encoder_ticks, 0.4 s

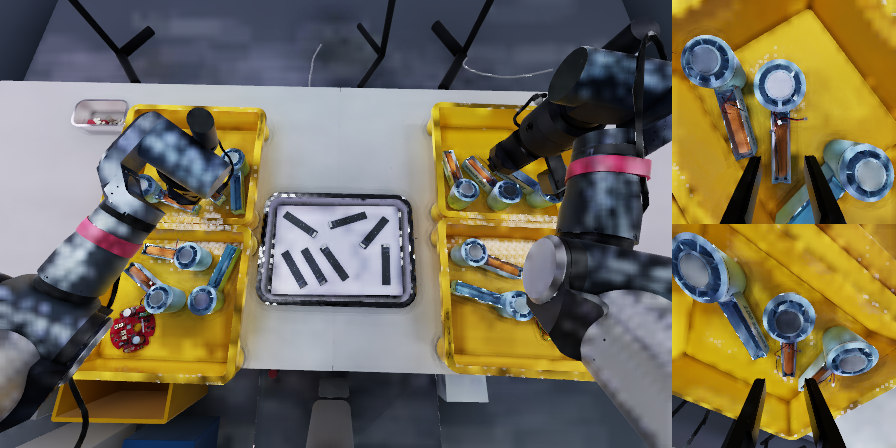R joints -52 -24 -24 -66 -10 93 46, 444 -366 100, 12 -2 -99, -51 85 -8, 38. L joints -36 32 -20 -92 6 90 4, 389 305 66, 24 36 -90, 83 -56 0, 40. Camera 137 -11 622, 28 1 -96, 3 -100 0
1459,1779,1777,1296,1939,3104,2573,38,1640,2411,1816,1005,2121,3070,2092,40

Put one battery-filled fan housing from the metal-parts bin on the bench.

1459,1779,1777,1296,1939,3104,2573,37,1638,2387,1796,1098,2099,2990,2081,39
